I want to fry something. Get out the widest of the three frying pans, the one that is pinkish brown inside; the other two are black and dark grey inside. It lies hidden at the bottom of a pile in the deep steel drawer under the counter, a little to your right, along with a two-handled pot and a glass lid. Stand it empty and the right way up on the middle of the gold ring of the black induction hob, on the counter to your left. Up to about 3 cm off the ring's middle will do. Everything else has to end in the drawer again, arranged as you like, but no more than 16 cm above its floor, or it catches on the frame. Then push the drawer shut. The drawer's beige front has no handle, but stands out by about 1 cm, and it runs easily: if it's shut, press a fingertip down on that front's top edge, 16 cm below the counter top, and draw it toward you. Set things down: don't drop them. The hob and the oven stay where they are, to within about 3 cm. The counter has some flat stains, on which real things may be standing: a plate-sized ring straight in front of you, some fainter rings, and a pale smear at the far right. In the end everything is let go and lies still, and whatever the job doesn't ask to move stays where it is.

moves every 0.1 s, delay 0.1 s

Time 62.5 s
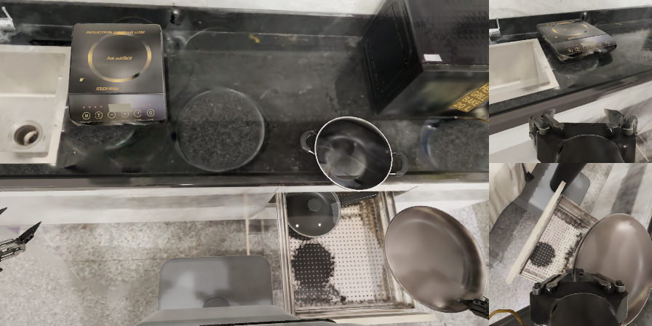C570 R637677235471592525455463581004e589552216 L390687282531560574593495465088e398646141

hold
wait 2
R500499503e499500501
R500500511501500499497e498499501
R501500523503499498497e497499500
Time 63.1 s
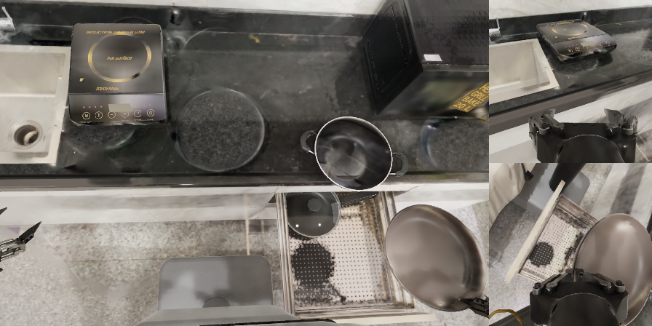C570 R637677236471592526455463581004e589552216 L390687282531560574593495465088e398646141

R499500533505498497497e497499500
R496500543506498497497e496498499
R493498551507498497497e496498499
R489496559509497497497e496498498
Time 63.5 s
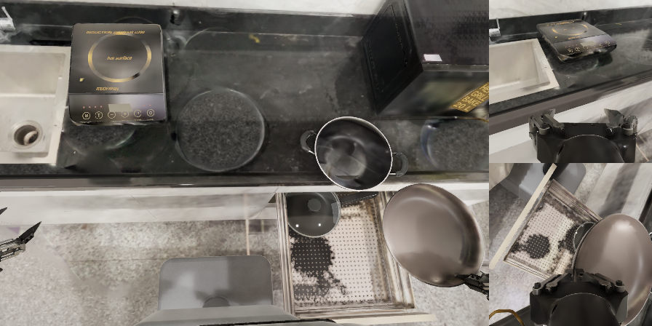C570 R638676251475591532451459577004e587551216 L390687282531560574593495465088e398646141

R485494564509497497497e495498498
R478491568509498498497e494498498
R470488570509498499497e494497498
R463487568509497500497e494497497
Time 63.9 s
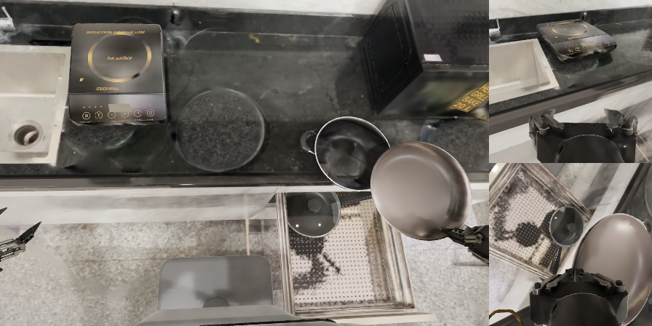C570 R630672281478587545448451569004e585550215 L390687282531560574593495465088e398646141

R455485566508497502497e494498497
R448484561506498503497e493497497
R440483555505498504497e492497497
R434484547504497505497e492497497
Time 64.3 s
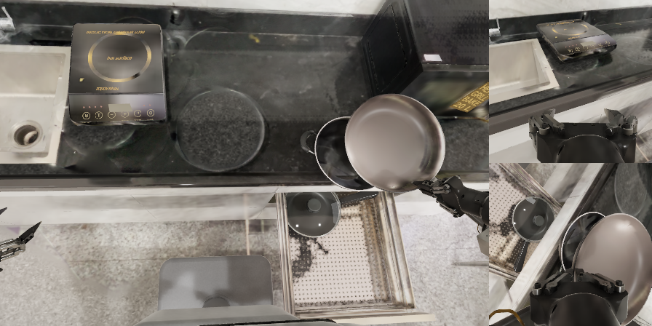C570 R611666307474581552448443563004e582549214 L390687282531560574593495465088e398646141

R430485539502496506497e493498497
R426487530500496506497e493498497
R424488521498496506497e492498496
R423490511497495507497e493498496
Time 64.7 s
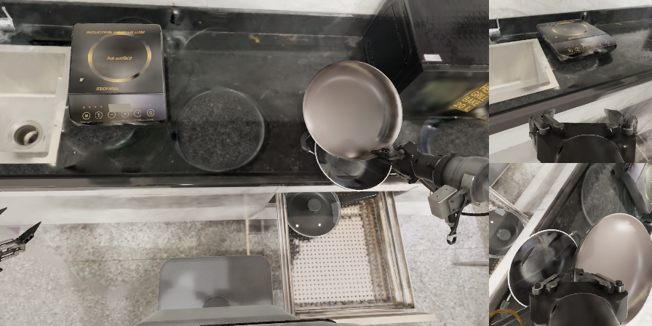C570 R586661319467579552450438561004e579548214 L390687282531560574593495465088e398646141

R426492503496494507497e494498497
R429494496494494506497e494498497
R434495490494494505497e494498497
R440496486494494504497e494499496
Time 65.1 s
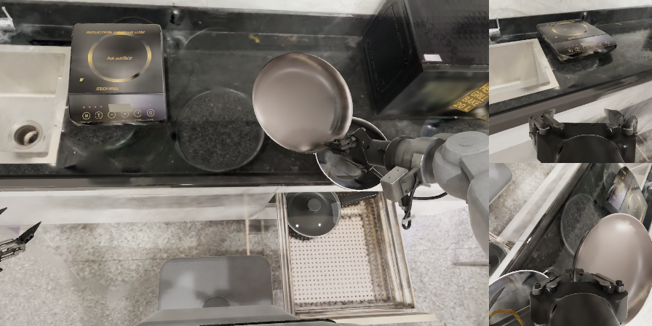C570 R557658320456579544452438562004e577547213 L390687282531560574593495465088e398646141

R447498483494495504497e496499497
R455498483494495504497e497499498
R465499484495496503497e497499498
R475499488496497502497e498500498
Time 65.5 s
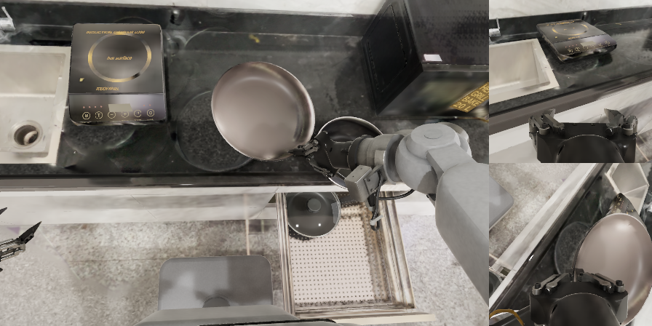C570 R535657313449579533451441564004e575547212 L390687282531560574593495465088e398646141

R485500492e499500498
R493499497e500500498
R498499498
hold
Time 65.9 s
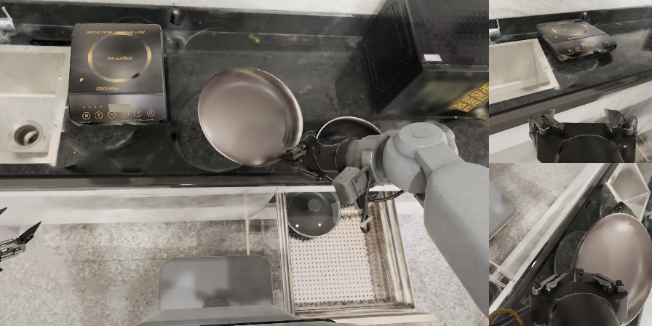C570 R532657311448580531450443565004e574547212 L390687282531560574593495465088e398646141

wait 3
R499501502500499499497e500500503
R499504511500497495497e498499514
R498508525501494490497e494499528
R493511539502492485497e490501542
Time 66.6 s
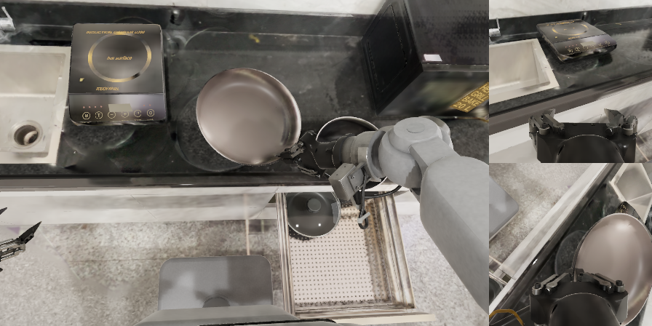C570 R531658313451582529445445563004e573547216 L390687282531560574593495465088e398646141

R484513550503489483497e487504553
R470513558505487484497e485509563
R455515565506486485497e484516570
R437516567506486488497e483525575
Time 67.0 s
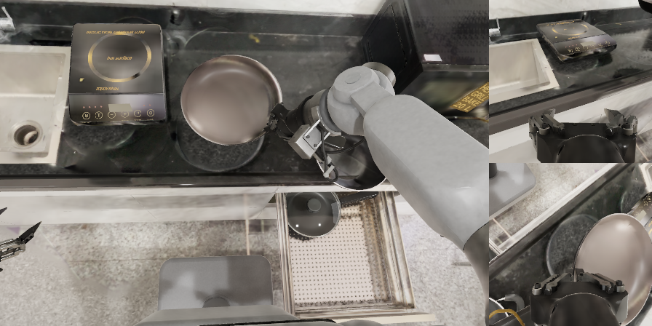C570 R524665333468591527425458551004e568550237 L390687282531560574593495465088e398646141

R420516566507488493497e482534577
R409515561507490499497e481543574
R403514554505493504497e481551571
R405513547503498507497e482558565
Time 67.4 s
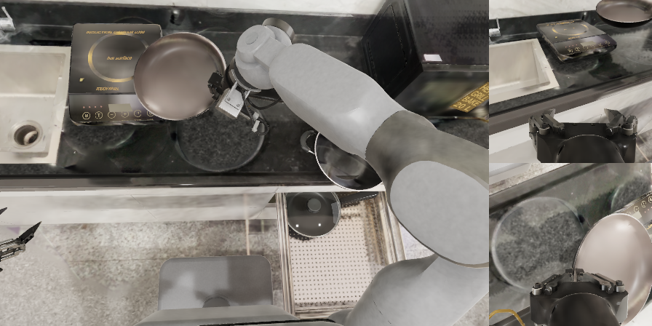C570 R492673357471591530414462535004e561564267 L390687282531560574593495465088e398646141

R413511541501503510497e483562556
R426510535499506512497e485562546
R443510531497509512497e487559536
R459512527495511511497e489554528
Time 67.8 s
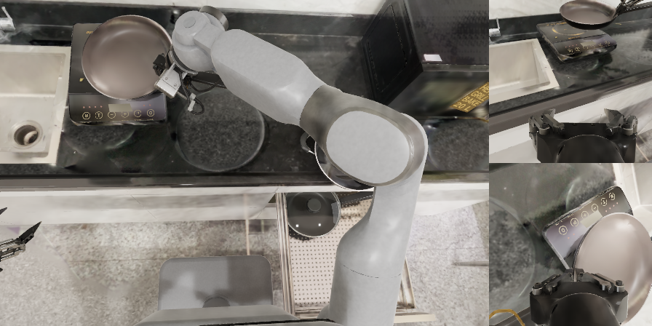C570 R457679372461587531423450540004e553590289 L390687282531560574593495465088e398646141

R472513522494510510497e491546520
R483511516495508508497e494535513
R492506511497506504497e497520507
R496501505499502502497e498508503
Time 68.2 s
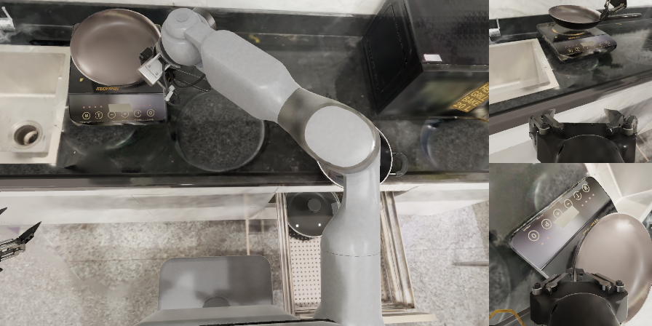C570 R449684378456585529434447553004e550604296 L390687282531560574593495465088e398646141

R498498502
R499497501
R500498502
R499498501
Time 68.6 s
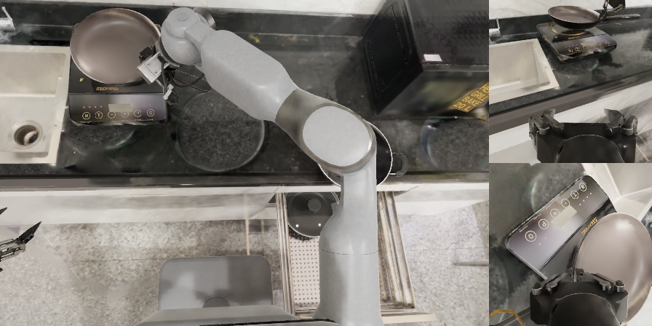C570 R448684379455584529434446552004e550606296 L390687282531560574593495465088e398646141

R499498501
R499498501
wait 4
R499501502
R498502503
R498505502
R498506501
R498506502500500500497e502513504
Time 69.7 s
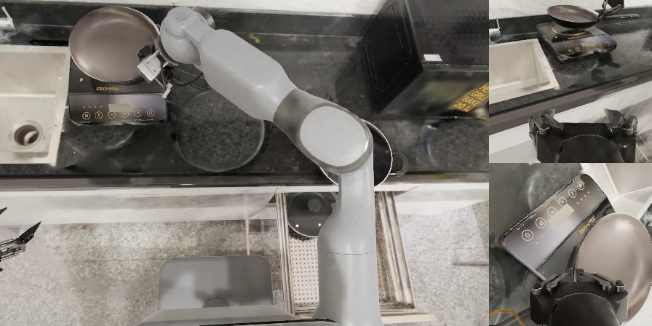C570 R448684380455584530434446552004e549607297 L390687282531560574593495465088e398646141

R498505502e503514504
R497505500500501501497
R498505502
R498506501
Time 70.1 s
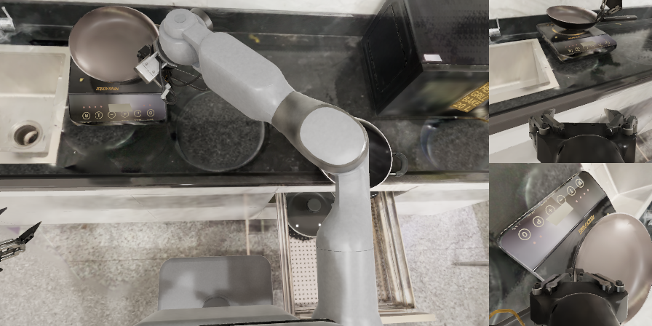C570 R447686381454583531435445552004e549610298 L390687282531560574593495465088e398646141

R498506501
R498505502500499501497e501512503
R498505502e502513503
R498506500
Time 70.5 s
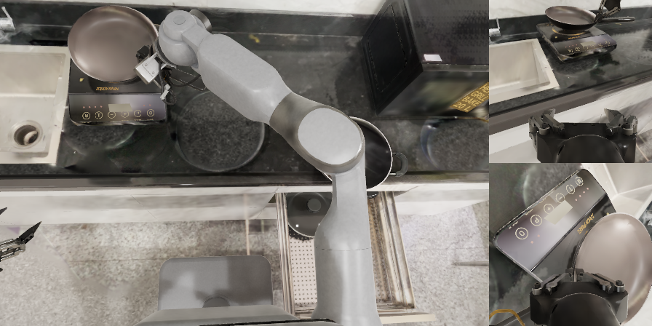C570 R446687382454583531435444551004e549613298 L390687282531560574593495465088e398646141

R498506501
R497506500
R497506501
R498506501501500500497e501510502
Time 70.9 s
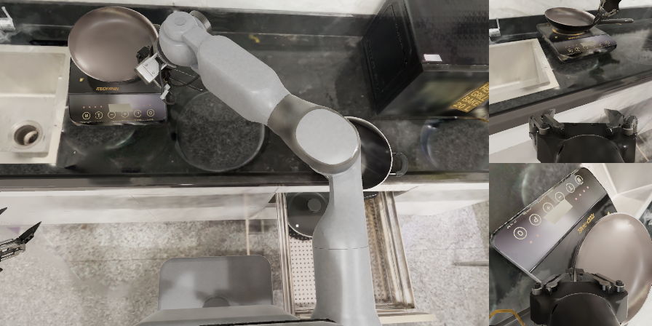C570 R445688383453583531435444551004e548616299 L390687282531560574593495465088e398646141

R498506501e502511502
R498506498
R499506497
R500507498
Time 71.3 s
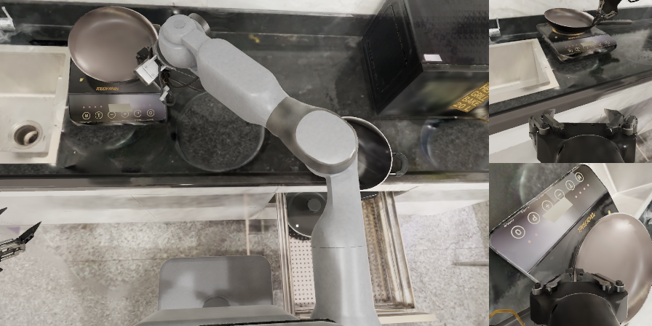C570 R445690384453582532435443551004e548618299 L390687282531560574593495465088e398646141

R499507498
R500508498
R500508499e502510501
R500506498e502509501
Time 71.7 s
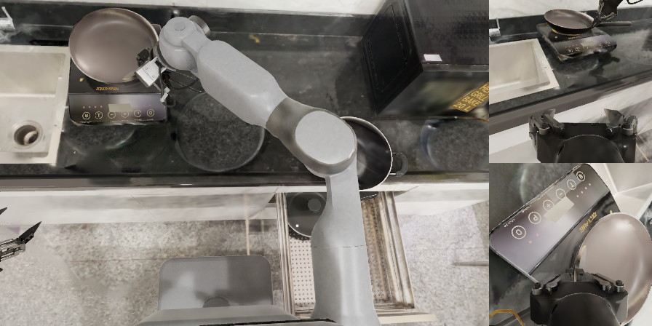C570 R444691384453582532435443551004e548619299 L390687282531560574593495465088e398646141

R500500500500500500497
hold
hold
hold
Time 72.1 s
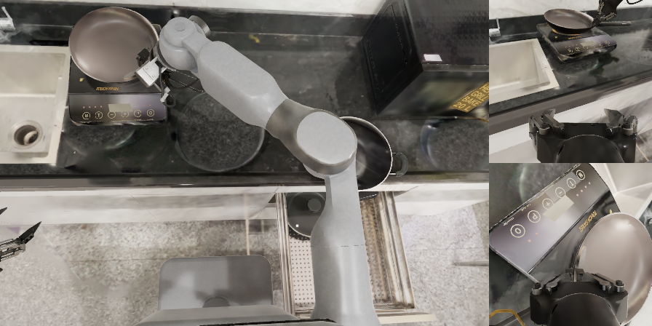C570 R444691384453582533436443550004e548620300 L390687282531560574593495465088e398646141

hold
R500501499500500500525
R499501499500500500525
R500502498499500500520
R501505498499500500505
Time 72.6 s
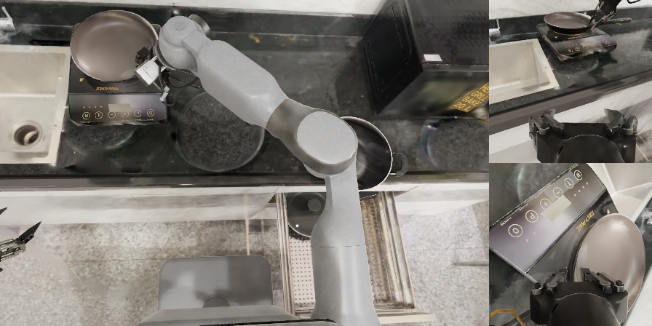C570 R444690385453582533436442550027e548620300 L390687282531560574593495465088e398646141

R500504498
R500502499
hold
R506492496
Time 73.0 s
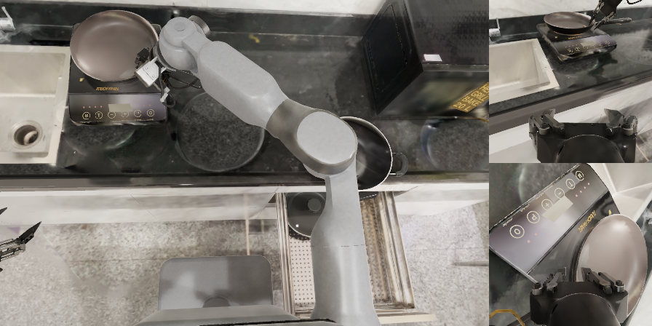C570 R444691384453582533436442550027e549620299 L390687282531560574593495465088e398646141

R511482493
R519468488
R522462481
R527461478
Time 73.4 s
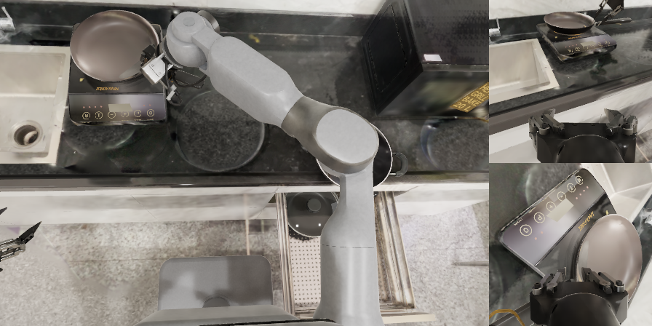C570 R450683381453582533436443551027e557615299 L390687282531560574593495465088e398646141

R527463476
R528464475
R527464475
R515478485
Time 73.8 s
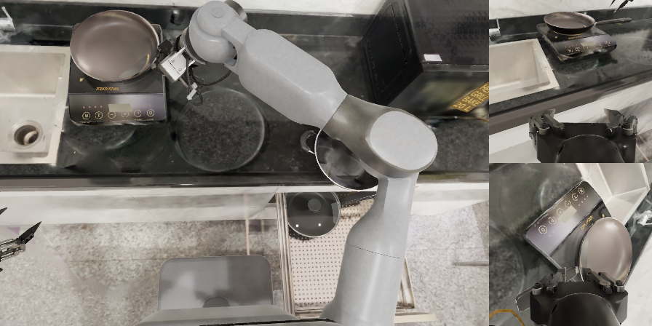C570 R464666372453582533436442551027e572607295 L390687282531560574593495465088e398646141

R503492494
R498501497
R499501498
hold
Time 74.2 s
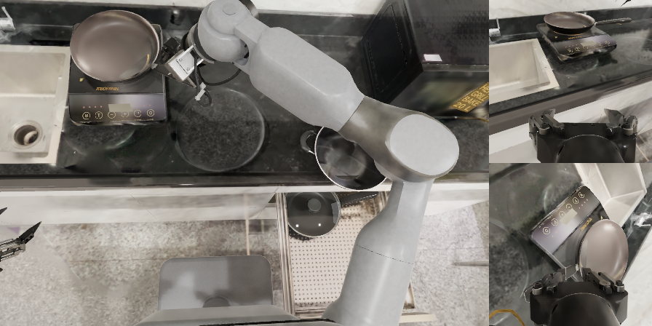C570 R465664370452581533436442551027e576604293 L390687282531560574593495465088e398646141

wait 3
R499500499e499499500
R496500494e498495499
R492500488498500501500e498490497
R489500482e497486496
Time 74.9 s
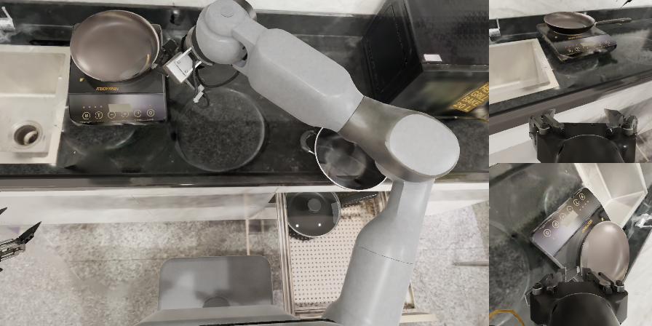C570 R463664367452582531436443552027e575602292 L390687282531560574593495465088e398646141

R489502479497500501500e497482494
R489504473496500501500e496478492
R492507472495502500500e495474489
R496510470495504500500e495471487
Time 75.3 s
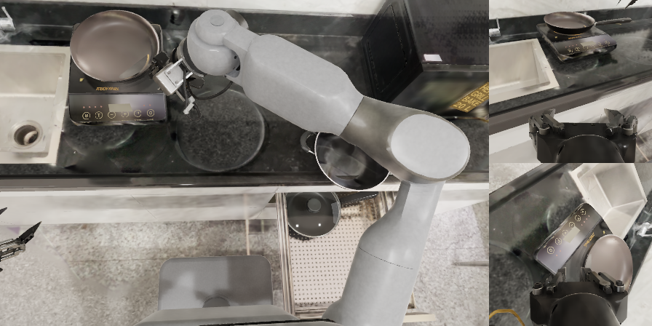C570 R459666359451582528438444555027e574596290 L390687282531560574593495465088e398646141

R501513470494506499500e495469484
R510517471493509498500e495468482
R517519474494511498500e494467479
R528521478494514497500e495466476
